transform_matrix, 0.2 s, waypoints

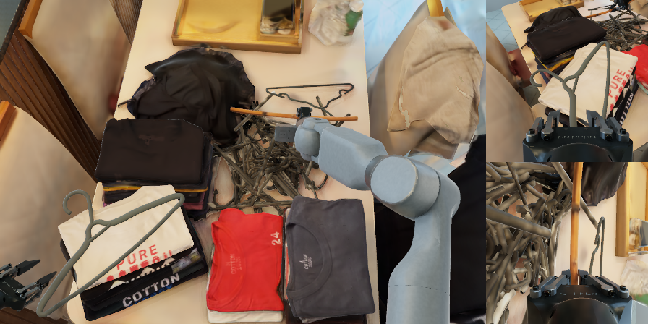R 775 -357 70, 68 -17 -71, 68 -24 70, 13. L 449 338 245, 51 -48 -71, -73 -68 -6, 45. Camera 98 -4 1227, 44 -12 -89, -26 -97 0
right matrix: 0.287 0.675 0.680 0.775 0.957 -0.239 -0.167 -0.357 0.049 0.698 -0.714 0.070; gripper: 0.013
left matrix: 0.453 -0.730 0.512 0.449 -0.551 -0.681 -0.483 0.338 0.701 -0.063 -0.710 0.245; gripper: 0.045

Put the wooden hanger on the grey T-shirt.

right matrix: 0.287 0.674 0.680 0.758 0.957 -0.241 -0.164 -0.355 0.054 0.698 -0.714 0.116; gripper: 0.000
left matrix: 0.452 -0.730 0.512 0.449 -0.544 -0.681 -0.491 0.338 0.707 -0.056 -0.705 0.245
